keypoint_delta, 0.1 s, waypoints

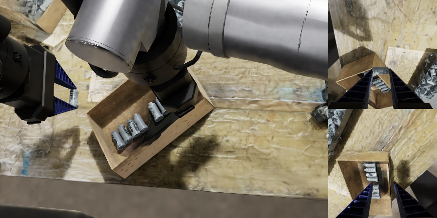R -145 608 186, 0 100 0, 53 0 -85, 45. L -339 617 202, 7 100 1, -4 0 100, 35. Camera 714, -25 93 26, 96 26 0

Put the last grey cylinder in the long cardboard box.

R586501467503500496499500504 L580501478505498477517498550
